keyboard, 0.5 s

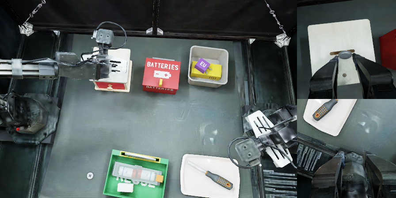R 318 699 81, -12 99 -6, -43 0 90, 31. L -137 765 388, 5 83 55, 99 2 -12, 23. Camera 923, 1 95 30, 100 -1 0

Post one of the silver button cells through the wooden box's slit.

R> z2 L> f15 w4 q2 l1 x11
